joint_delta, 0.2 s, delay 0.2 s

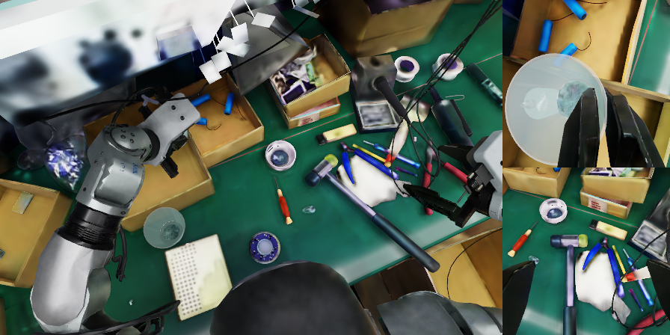R joints 24 -64 -96 -36 59 85 63, 174 -278 207, 75 31 -59, 39 -92 0, 82. L joints -105 50 -68 18 -44 53 -47, 391 57 131, 37 -47 -80, -91 -34 -22, 5. Camera 107 27 651, 34 -12 -93, -34 -94 0

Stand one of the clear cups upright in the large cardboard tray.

L513512485619536446473495
